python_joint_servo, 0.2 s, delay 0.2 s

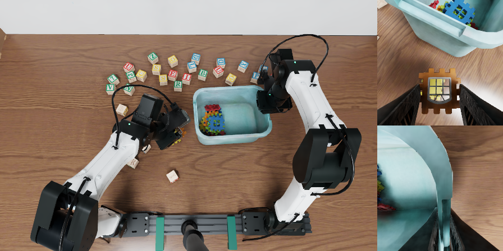R joints 1 112 91 -70 -1 -3, 364 -244 103, -1 1 -100, 6 -100 -1, 13. L joints -24 85 50 -27 21 30, 292 66 100, 28 -50 -82, -85 -53 3, 49. Camera 20 37 893, 35 -2 -94, -1 -100 2
right.servo_j([0.023, 1.955, 1.589, -1.228, -0.021, -0.056])
right.gripper.move(0.013)
left.servo_j([-0.412, 1.476, 0.876, -0.477, 0.363, 0.524])
left.gripper.move(0.049)

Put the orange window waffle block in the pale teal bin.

right.gripper.move(0.006)
left.servo_j([-0.623, 1.636, 1.418, -0.894, 0.124, -0.051])
left.gripper.move(0.038)
